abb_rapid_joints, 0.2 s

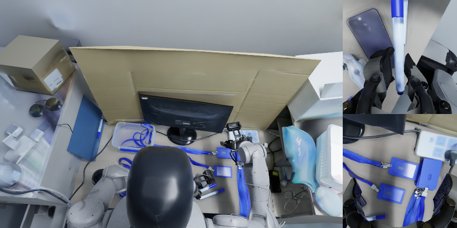R joints -74 -46 94 -112 -43 -1 79, 464 -350 212, 57 15 -81, 26 -96 1, 121. L joints 39 -90 -5 -100 43 28 -72, 195 -184 118, 4 -42 -91, -89 -42 16, 15. Camera 2 -38 1338, 47 3 -88, 7 -100 1
T_ROB_R: MoveAbsJ [-74.2,-46.2,93.7,-111.5,-42.9,-1.4,78.9], vmax, fine, tool0;
T_ROB_R: g_MoveTo 120.6;
T_ROB_L: MoveAbsJ [39.2,-90.4,-5.2,-99.8,42.7,28.0,-72.1], vmax, fine, tool0;
T_ROB_L: g_MoveTo 14.5;

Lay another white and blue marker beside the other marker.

T_ROB_L: MoveAbsJ [41.7,-101.3,-0.1,-86.5,43.9,25.4,-66.4], vmax, fine, tool0;
T_ROB_L: g_MoveTo 0.0;
